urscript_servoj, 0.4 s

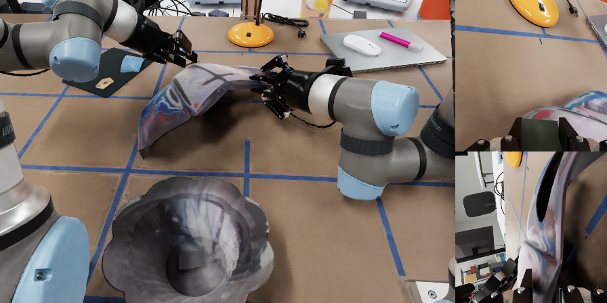R joints 99 -45 134 -245 -57 84, 507 -14 87, 67 66 -34, -33 -15 -93, 22. L joints -81 -118 -122 -7 48 11, 611 154 77, 41 -61 -68, -32 -79 52, 38. Camera -68 11 481, 68 5 -73, 6 -100 -1
servoj([1.7238, -0.7925, 2.3370, -4.2837, -0.9884, 1.4657]) # right
rq_move(191) # right
servoj([-1.4188, -2.0537, -2.1272, -0.1246, 0.8295, 0.1841]) # left
rq_move(145) # left

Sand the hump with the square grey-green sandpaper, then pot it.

rq_move(254) # right
servoj([-1.4635, -2.0122, -2.1960, 0.0161, 0.9012, 0.1660]) # left
rq_move(254) # left
